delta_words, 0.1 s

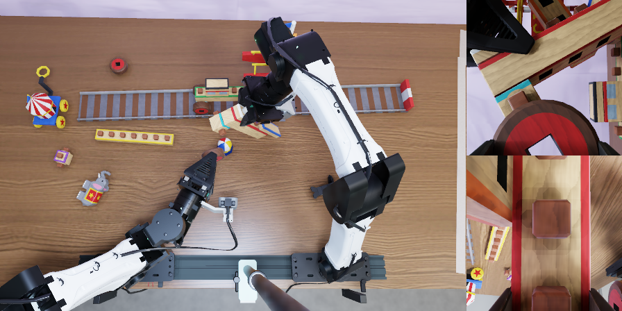R 38 690 294, -47 87 -14, 28 0 -96, 31. L -32 710 195, 46 3 89, -4 100 -1, 51. Camera 912, 2 96 28, 100 -2 0

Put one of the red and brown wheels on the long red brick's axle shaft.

R right 0 tipaway 0 close 31 L right 2 up 3 away 5 tipnear 1 cw 1 tipleft 1 close 41
